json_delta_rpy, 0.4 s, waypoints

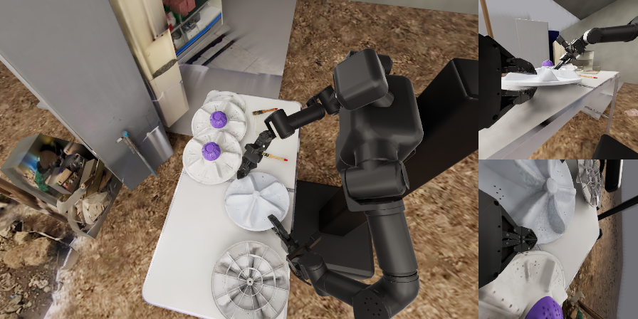R 405 25 27, 38 64 -66, 87 -49 3, 0. L 215 214 45, 66 -71 -24, -17 17 -97, 36. Camera 287 567 1127, 11 -50 -86, -98 -21 0

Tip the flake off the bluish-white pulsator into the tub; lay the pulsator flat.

{"right": {"position": {"x": -6.4, "y": -9.9, "z": 19.2}, "rotation": {"roll": -2.6, "pitch": 3.0, "yaw": -0.6}}, "left": {"position": {"x": 2.3, "y": -2.9, "z": 0.5}, "rotation": {"roll": -0.6, "pitch": -0.5, "yaw": -0.1}, "grip": 0.00}}
